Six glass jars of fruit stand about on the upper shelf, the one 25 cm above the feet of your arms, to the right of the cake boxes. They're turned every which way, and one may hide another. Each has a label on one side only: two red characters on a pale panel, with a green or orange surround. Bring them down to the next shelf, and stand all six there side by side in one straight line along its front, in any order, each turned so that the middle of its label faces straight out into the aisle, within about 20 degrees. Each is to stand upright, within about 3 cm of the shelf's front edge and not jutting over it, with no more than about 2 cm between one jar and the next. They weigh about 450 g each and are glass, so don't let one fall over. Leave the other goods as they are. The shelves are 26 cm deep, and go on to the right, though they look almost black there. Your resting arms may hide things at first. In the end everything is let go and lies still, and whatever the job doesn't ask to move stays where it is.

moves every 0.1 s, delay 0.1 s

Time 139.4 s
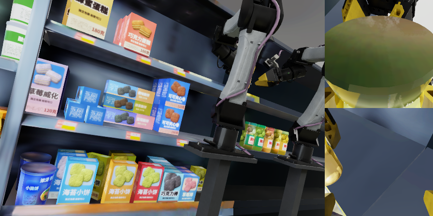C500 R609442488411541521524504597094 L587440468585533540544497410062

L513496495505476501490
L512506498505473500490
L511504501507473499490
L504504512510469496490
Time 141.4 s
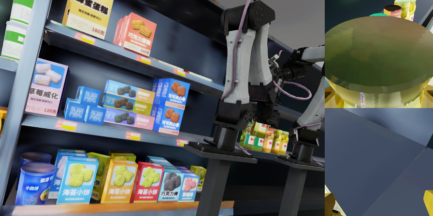C500 R609442488411541521524504597094 L608492462537537585591502460062

L468496530513471490490
L467493535514471490490
L466492539513472491490
L465488540512473492490
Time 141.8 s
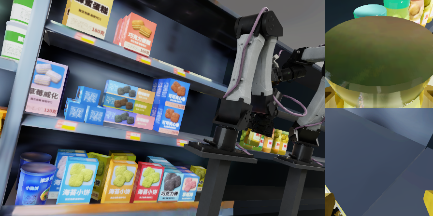C500 R609442488411541521524504597094 L605502467525538589596503472062

L468476540514476491490
L471471539515479492490
L475472529514482493490
L476475525512483494490
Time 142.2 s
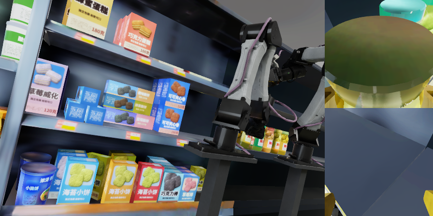C500 R609442488411541521524504597094 L600504478514536592599502484062

L477478522511485495490
L477479521510485496490
L480483518509488497490
L485485513507490497490
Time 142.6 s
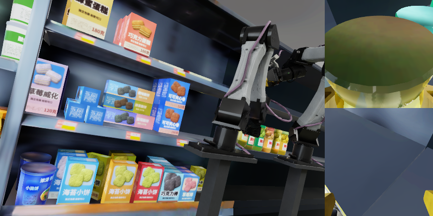C500 R609442488411541521524504597094 L599504482512535593599501487062

L488488511506492498490
L489489510506492498490
L488492510505492499490
L487494509504492500490
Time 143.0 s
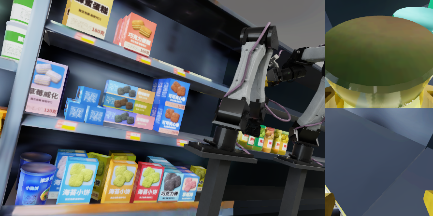C500 R609442488411541521524504597094 L600505484515537592599499484062

L485492509505491500490
L484489509506490499490
L483487509507489499490
L483485509508489499490
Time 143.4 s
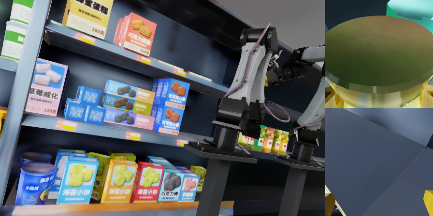C500 R609442488411541521524504597094 L601507484518539590598499481062

L482484509508488499490
L482484509508488499490
L482484509508488499490
L484484508508489499490
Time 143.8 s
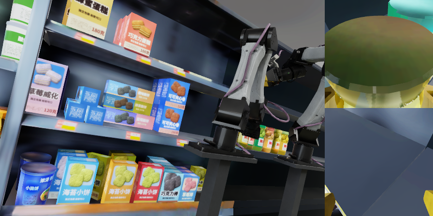C500 R609442488411541521524504597094 L601507484517539590598500481062

L486486507507490499490
L489489505506492499490
L491493503504494500490
L494497501502496500490
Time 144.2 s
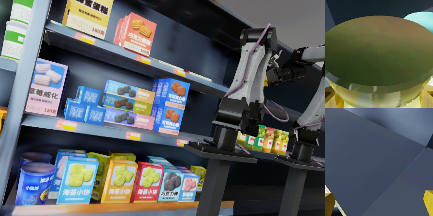C500 R609442488411541521524504597094 L598503486512534593599499488062

L496501500
L498503499
L500504498
L500504498
